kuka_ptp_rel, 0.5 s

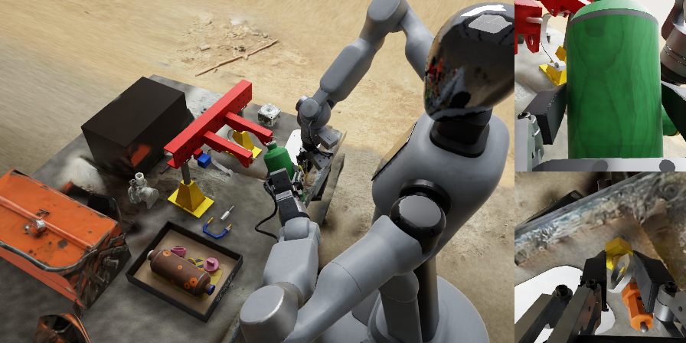R joints -135 -52 70 110 -5 2 -50, 379 -184 38, 3 -2 -100, 34 94 -1, 24. L joints 155 25 -81 -132 -80 -24 -14, 392 2 236, 58 -79 -21, -72 -61 33, 76. Camera 40 778 1189, 32 -58 -75, -87 -49 1

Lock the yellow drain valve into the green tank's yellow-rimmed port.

R: PTP_REL {A1 6.83, A2 5.04, A3 0.96, A4 5.08, A5 2.37, A6 1.71, A7 -2.30}
R: GRIP(0.0)
L: GRIP(34.8)
